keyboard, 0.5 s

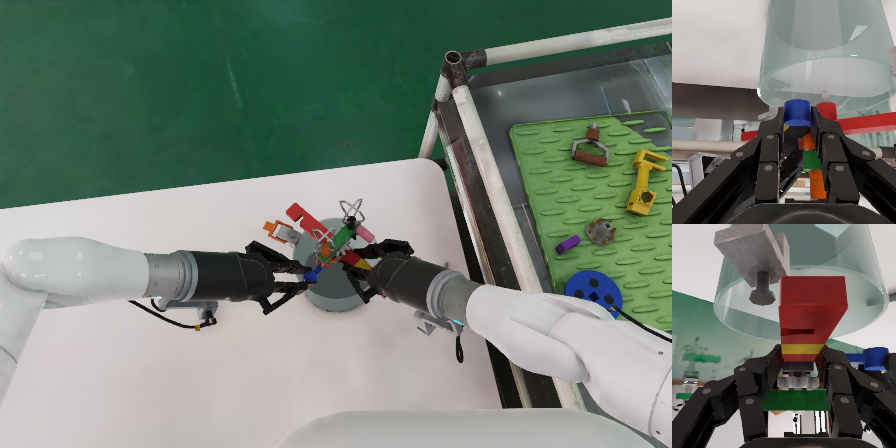R 27 872 312, -53 71 47, -68 -1 -74, 26. L -49 866 277, 67 71 22, -32 1 95, 22. Camera 1037, 0 92 40, 100 0 0

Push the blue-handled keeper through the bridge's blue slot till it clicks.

R> x26 L> d10 w10 x22
